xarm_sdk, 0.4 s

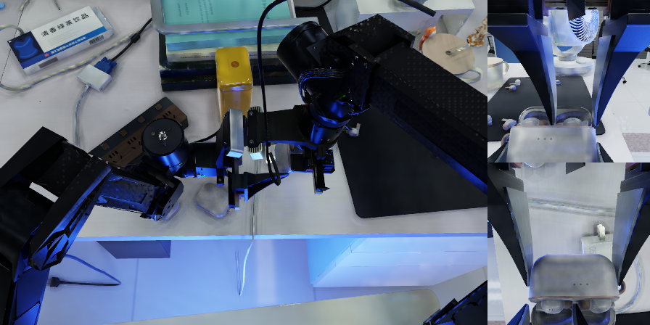R 291 -135 122, 1 12 -99, 100 -9 0, 29. L 308 -109 97, -8 -100 5, -100 8 1, 59. Camera 21 -2 688, 43 -7 -90, -11 -99 3
right.set_servo_cartesian([291.1, -135.0, 121.6, -179.8, -7.1, 84.8])
right.set_gripper_position(279)
left.set_servo_cartesian([308.0, -109.0, 97.0, 15.0, -87.2, 70.1])
left.set_gripper_position(573)

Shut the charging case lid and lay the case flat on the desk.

right.set_servo_cartesian([301.2, -167.9, 125.0, -179.6, -16.1, 84.6])
right.set_gripper_position(217)
left.set_servo_cartesian([305.2, -110.1, 96.8, 14.3, -87.2, 70.6])
left.set_gripper_position(184)
